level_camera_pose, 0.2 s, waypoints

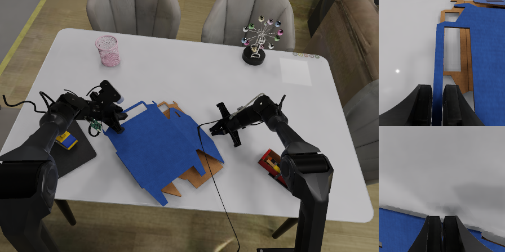R 162 793 454, -61 79 3, 42 36 -83, 0. L -164 720 463, 46 76 46, 63 8 -77, 9. Camera 814, 8 86 51, 100 -9 0
R540698363439579503542536417000 L459680366546576546563508423009

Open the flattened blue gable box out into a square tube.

R540699363439579503542536416000 L462681365551575542563500422003
